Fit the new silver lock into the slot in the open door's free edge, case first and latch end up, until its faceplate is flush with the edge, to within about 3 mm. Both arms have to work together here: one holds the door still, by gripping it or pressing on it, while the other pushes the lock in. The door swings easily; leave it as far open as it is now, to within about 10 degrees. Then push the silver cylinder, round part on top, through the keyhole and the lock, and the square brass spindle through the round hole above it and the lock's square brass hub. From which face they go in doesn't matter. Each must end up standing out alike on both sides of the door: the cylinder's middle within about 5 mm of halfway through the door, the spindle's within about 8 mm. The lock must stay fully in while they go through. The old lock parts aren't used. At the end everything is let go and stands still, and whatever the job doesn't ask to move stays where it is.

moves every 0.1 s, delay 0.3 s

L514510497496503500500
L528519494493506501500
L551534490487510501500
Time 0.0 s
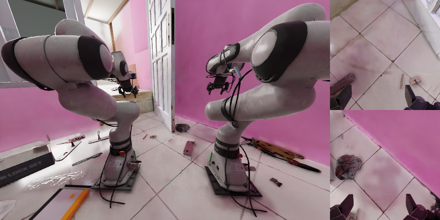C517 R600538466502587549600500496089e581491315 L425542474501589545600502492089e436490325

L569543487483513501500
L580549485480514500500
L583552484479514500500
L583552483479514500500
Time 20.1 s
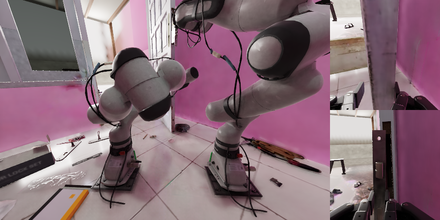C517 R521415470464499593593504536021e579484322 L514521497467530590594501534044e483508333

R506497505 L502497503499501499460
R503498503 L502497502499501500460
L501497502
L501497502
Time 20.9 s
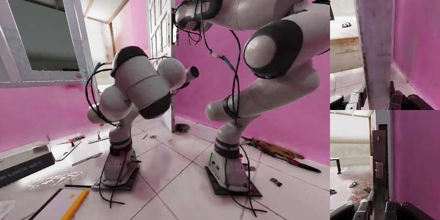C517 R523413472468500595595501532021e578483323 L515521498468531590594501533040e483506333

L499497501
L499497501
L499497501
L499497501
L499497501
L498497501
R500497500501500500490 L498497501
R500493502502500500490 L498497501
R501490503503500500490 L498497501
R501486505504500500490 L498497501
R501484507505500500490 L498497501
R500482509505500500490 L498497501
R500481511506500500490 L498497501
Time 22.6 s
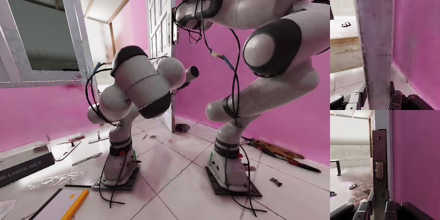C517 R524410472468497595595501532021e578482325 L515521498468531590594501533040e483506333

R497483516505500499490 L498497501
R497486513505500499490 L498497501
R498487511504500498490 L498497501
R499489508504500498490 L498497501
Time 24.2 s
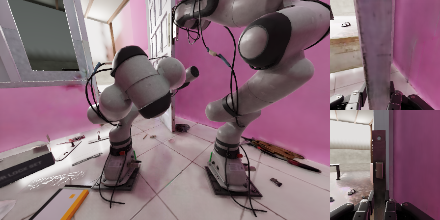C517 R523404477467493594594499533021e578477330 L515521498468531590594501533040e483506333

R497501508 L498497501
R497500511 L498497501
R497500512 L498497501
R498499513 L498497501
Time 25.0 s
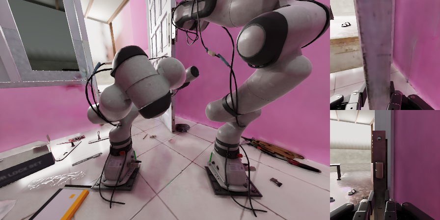C517 R522404480467493594594499533021e577476332 L515521498468531590594501533040e483506333

R500500500 L498497501
R500500500500500500490 L498497501
L498497501
L498497501
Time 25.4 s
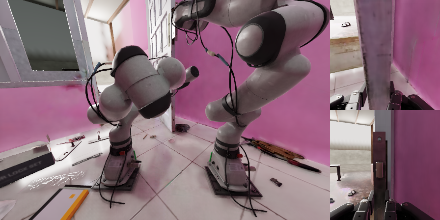C517 R521403481467492594594499533021e577475333 L515521498468531590594501533040e483506333

R502501497502500501490 L498497501
R504501494504500502490 L498497501
R505502492505500502490 L498497501
R505506490505500502490 L498497501
R505509488504500502490 L498497501
R506510486504500502490 L498497501
R506510487503500502490 L498497501
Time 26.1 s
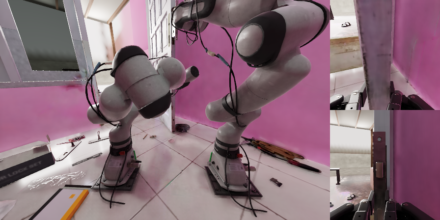C517 R522401480467487594594499533021e577475333 L515521498468531590594501533040e483506333

R505510489 L498497501
R504510492 L498497501
R503509494 L498497501
R503508495 L498497501
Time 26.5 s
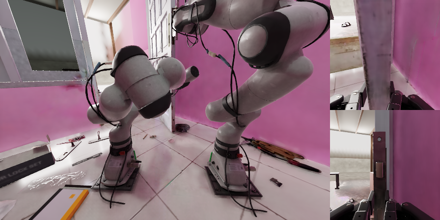C517 R523402478468482593595499532021e578476331 L515521498468531590594501533040e483506333

R502508496 L498497501
R502507496 L498497501
R502505497 L498497501
R502502498 L498497501
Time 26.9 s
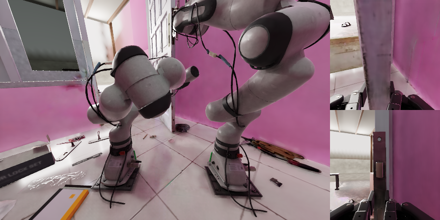C517 R523403477468482593595499533021e578477330 L515521498468531590594501533040e483506333

R502500499 L498497501
L498497501
L498497501
L498497501
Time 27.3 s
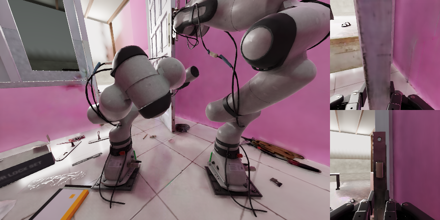C517 R524404476468482593594500533021e578478329 L515521498468531590594501533040e483506333

L498497501
L498497501
R498500503 L498497501
R498500505499500499490 L498497501
R497500507 L498497501
R496499508 L498497501
R495498511 L498497501
R494497513 L498497501
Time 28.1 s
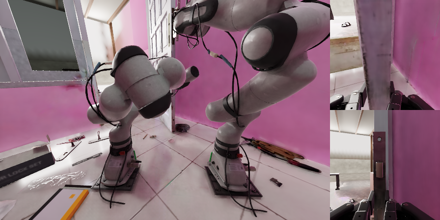C517 R524404476468482593595500533021e579478329 L515521498468531590594501533040e483506333

R493496514 L498497501
R492494515 L498497501
R491493515 L498497501
R491492515 L498497501
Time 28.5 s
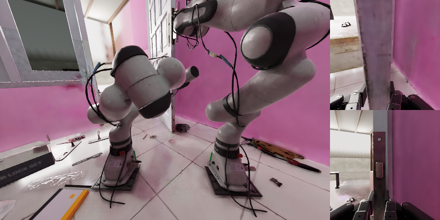C517 R524406479468484593595500533021e579477330 L515521498468531590594501533040e483506333

R491495516 L498497501
R491499518 L498497501
R490500520 L498497501
R490500522 L498497501
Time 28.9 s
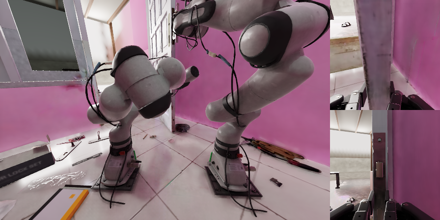C517 R523405481467483593594500533021e578476332 L515521498468531590594501533040e483506333

R489500526497501498490 L498497501
R488500530495501497490 L498497501
R500500500500500500490 L498497501
R500500500 L498497501
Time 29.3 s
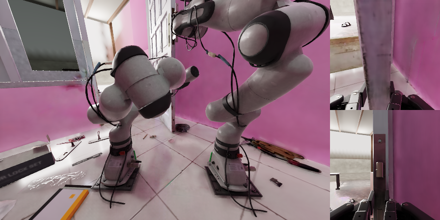C517 R523405481467482593594500533021e578475333 L515521498468531590594501533040e483506333

L498497501
L498497501
R500499496502500500490 L498497501
R501498493504500501490 L498497501
R502498490505500501490 L498497501
R502500491504500501490 L498497501
R502501491504501501490 L498497501
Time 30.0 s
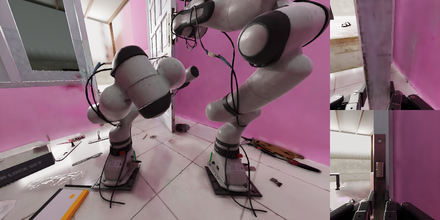C517 R522404481467481593594499533021e578475333 L515521498468531590594501533040e483506333

R502501490504501502490 L498497501
R502500489505501502490 L498497501
R501501489504500501490 L498497501
R499501491 L498497501
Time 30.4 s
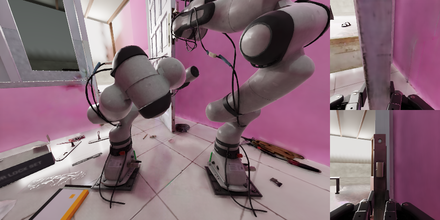C517 R523403479468476592594499533021e579476332 L515521498468531590594501533040e483506333

R499502494 L498497501
R500501496 L498497501
R500501497 L498497501
R501500498 L498497501
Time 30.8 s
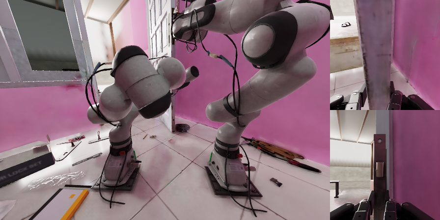C517 R523403476468473591594499533021e580477331 L515521498468531590594501533040e483506333

R500500498 L498497501
R500500498 L498497501
L498497501
L498497501
L498497501
R499500502 L498497501
R498500504 L498497501
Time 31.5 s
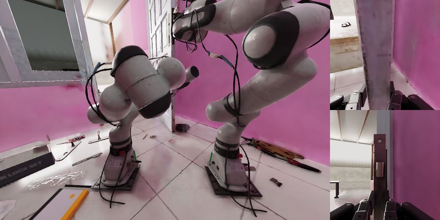C517 R523403476468473591594499533021e580477330 L515521498468531590594501533040e483506333

R497500506499501501490 L498497501
R496500508 L498497501
R495499511 L498497501
R495499514 L498497501
R495497517 L498497501
R495496518 L498497501
R495494518 L498497501
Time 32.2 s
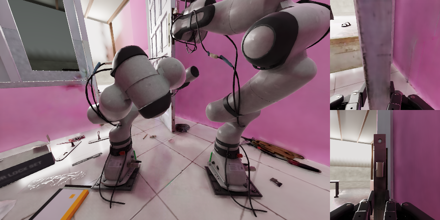C517 R523405477468474591595498533021e579477331 L515521498468531590594501533040e483506333

R494492518 L498497501
R493493517 L498497501
R493494517 L498497501
R493494518 L498497501
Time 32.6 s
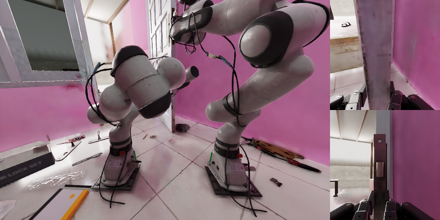C517 R522406480469474591595499532021e578475333 L515521498468531590594501533040e483506333

R493496520 L498497501
R492497522498500500490 L498497501
R492497524496500499490 L498497501
R492497523495500499490 L498497501
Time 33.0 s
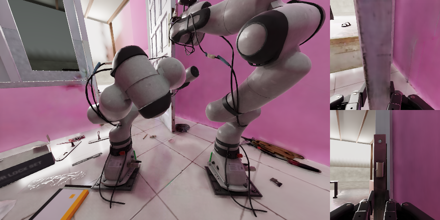C517 R521405482469473591595499532021e577474335 L515521498468531590594501533040e483506333

R492497522494500498490 L498497501
R492497520493500498490 L498497501
R492498519493500497490 L498497501
R493498517494501498490 L498497501
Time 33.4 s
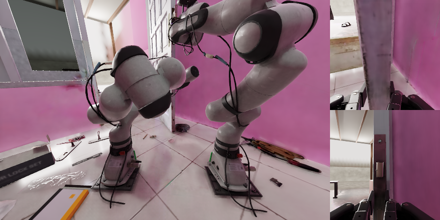C517 R520405486469474591595500532021e577472338 L515521498468531590594501533040e483506333

R493498517495501498490 L498497501
R494499518496501498490 L498497501
R494499515496500499490 L498497501
R495499513496500499490 L498497501
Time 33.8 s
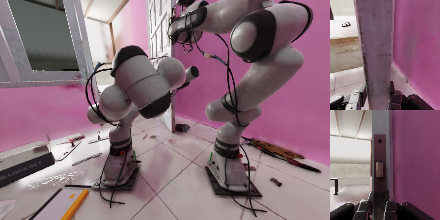C517 R519404489468478592595499532021e575471340 L516521498468531590594501533040e483506333

R496499511497500499490 L498497501
R496499509497500499490 L498497501
R496499509497500499490 L498497501
R496499508497500499490 L498497501
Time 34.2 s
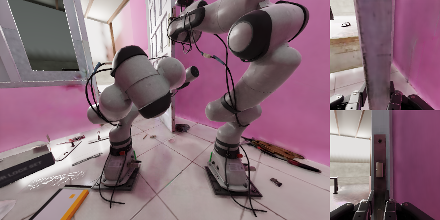C517 R519404491468478592595499532021e575471341 L516521498468531590594501533040e483506333

R497499508 L498497501
R498499506 L498497501
R499500503 L498497501
L498497501
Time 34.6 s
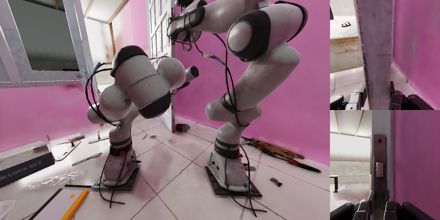C517 R518404492468480593595499532021e574470342 L516521498468531590594501533040e483506333

L498497501
R500500498 L498497501
R500500498500500500514 L498497501
R500500498500500500510 L498497501
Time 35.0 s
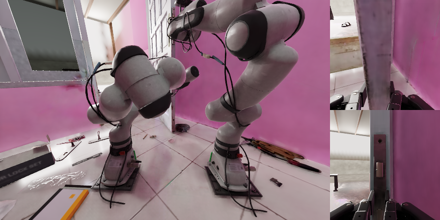C517 R518404493468481593595499532021e574470343 L516521498468531590594501533040e483506333

R500500498500500500510 L498497501
R500503499 L498497501
R501508502 L498497501
R501510503 L498497501
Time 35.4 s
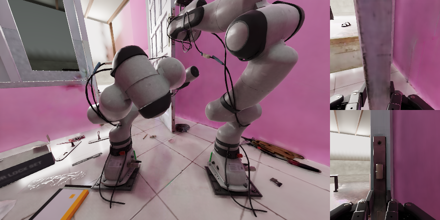C517 R518402492468480593595500533031e574470343 L516521498468531590594501533040e483506333

R501510502 L498497501
R501509502 L498497501
R500506501 L498497501
R500504499 L498497501
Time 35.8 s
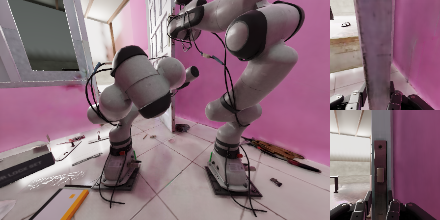C517 R518403492468480593595500533031e574470343 L516521498468531590594501533040e483506333

R500501498 L498497501
R501501495496500498500 L498497501
R502501492492500497500 L498497501
R504499490491501497500 L498497501
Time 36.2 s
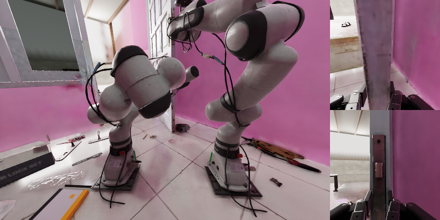C517 R518404493468481593595500532031e574470343 L516521498468531590594501533040e483506333

R506494489490501497500 L498497501
R506493490490501496500 L498497501
R506493492490500496500 L498497501
R505492496494500498500 L498497501
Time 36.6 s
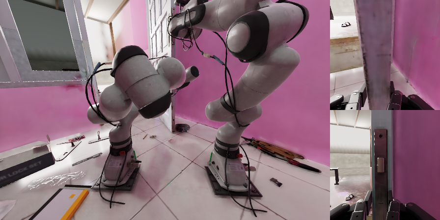C517 R518406491468491594595499532031e574471340 L516521498468531590594501533040e483506333

R503492499497500499500 L498497501
R502493502 L498497501
R501494503 L498497501
R501493503 L498497501
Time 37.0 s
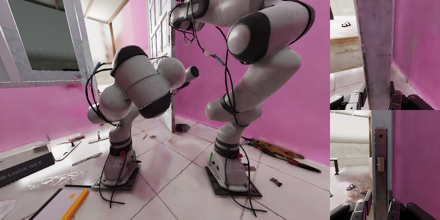C517 R519406488468500595595499532031e573473338 L516521498468531590594501533040e483506333

R501493502 L498497501
R501493502 L498497501
R500495503 L498497501
R499497503 L498497501
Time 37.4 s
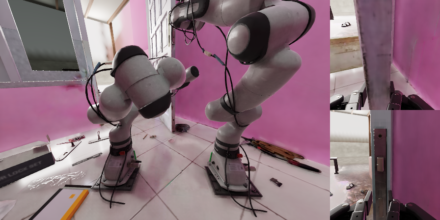C517 R519406488468500595595499532031e573473338 L516521498468531590594501533040e483506333

R499499503 L498497501
L498497501
L498497501
L498497501
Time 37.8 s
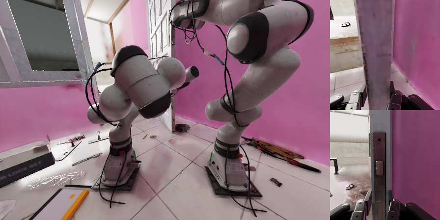C517 R520405489468500595595499532031e573472339 L516521498468531590594501533040e483506333

R499500498 L498497501
L498497501
L498497501
L498497501
L498497501
L498497501
L498497501
L498497501
L498497501
L498497501
L498497501
L498497501
R500501500500500500469 L498497501
R501501500500500500469 L498497501
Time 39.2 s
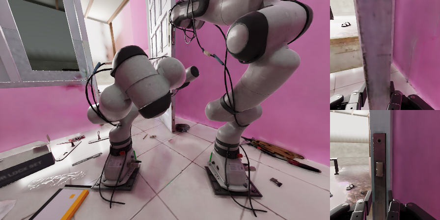C517 R519404489468500595595499532031e573472339 L516521498468531590594501533040e483506333

R501501500500500500471 L498497501
R501501500500500500481 L498497501
R501501500500500500491 L498497501
L498497501
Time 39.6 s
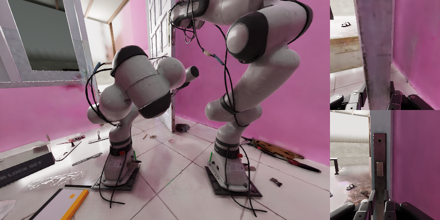C517 R519404489468500595595499532009e573472339 L516521498468531590594501533040e483506333

L498497501
L498497501
L498497501
L498497501
L498497501
L498497501
L498497501
L498497501
R499500504 L498497501
R497501508 L498497501
R497500510 L498497501
R496499511 L498497501
R495498511 L498497501
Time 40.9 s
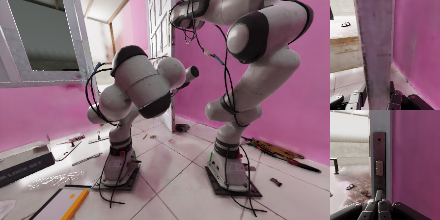C517 R520405489468500595595499532000e573472339 L516521498468531590594501533040e483506333

R495497510 L498497501
R494495510 L498497501
R494494509 L498497501
R494493510 L498497501
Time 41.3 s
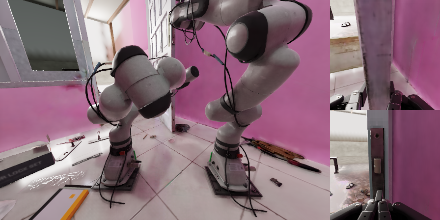C517 R520406491468501595595499532000e573472340 L516521498468531590594501533040e483506333

R493492511 L498497501
R493492512 L498497501
R493492513 L498497501
R493492513 L498497501
R494491512 L498497501
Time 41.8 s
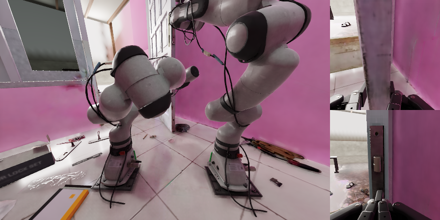C517 R519407492468502595595499532000e573471341 L516521498468531590594501533040e483506333

R495491511 L498497501
R496491509 L498497501
R496491509 L498497501
R496491508 L498497501
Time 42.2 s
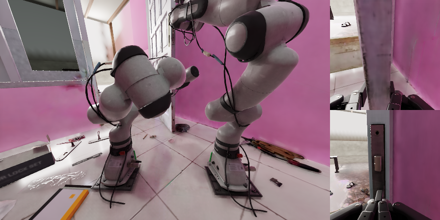C517 R518407493468502595595499532000e573471342 L516521498468531590594501533040e483506333

R497492508 L498497501
R498494506 L498497501
R499496504 L498497501
R499498504 L498497501
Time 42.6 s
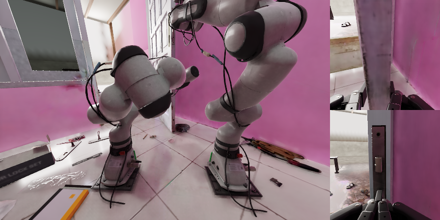C517 R518406494468501595595499532000e573470343 L516521498468531590594501533040e483506333

R499498504 L498497501
R499499504 L498497501
R499499504 L498497501
R499500504 L498497501
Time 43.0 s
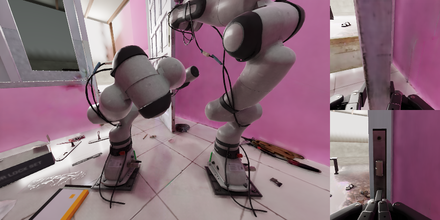C517 R518405494468500595595498532000e572470343 L516521498468531590594501533040e483506334

R499500504 L498497501
R499500504 L498497501501500500530
R499500504 L498497501501500500530
R499500504 L498497501501500500530
R499500504 L498498500500500500524
R499500504 L499501498500500500515
R499500504 L501502496500500500506
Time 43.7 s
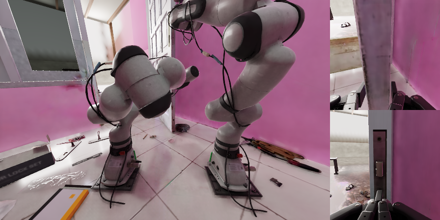C517 R518405494468500595595498532000e572470343 L515520499469531590595501533055e483506334

R499500504 L501502496
R499500504 L501502496
R499500504 L501502496
R499500504 L500502496
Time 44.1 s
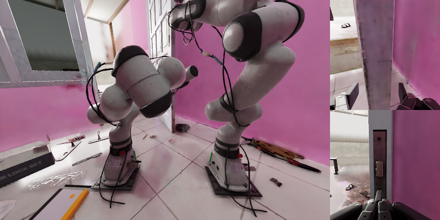C517 R518405494468500595595498532000e572470343 L515520499469531590594501533069e484506334

R499500504 L500502497
R499500504 L498502498
R499500504 L497502498
R503500493 L500502491
R507500481 L502502483
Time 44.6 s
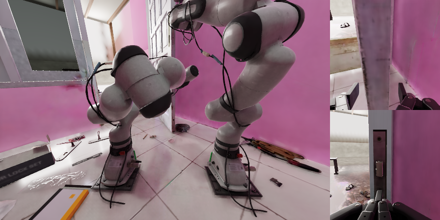C517 R518405494468500595595498532000e572470343 L516520499469531590595500532069e483506333

R512503464 L507502470
R518505448499499500500 L509500461
R515532449494498500514 L504501458501498498500
R510560457489497500510 L497501459501496495500
R504588473484496499519 L477506467501492488500
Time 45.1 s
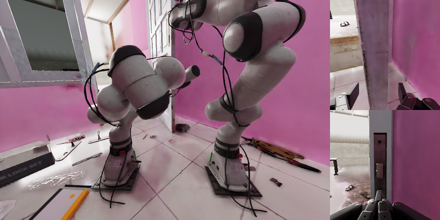C517 R519403490468498595595498532000e573472340 L519521492470532590595501532069e480507330

R500605485482495500510 L460511475500488482500
R498613492481495500522 L444517482499485476492
R497614493480495501513 L436521485498483473492
R497612493481495501523 L433523486497482471489
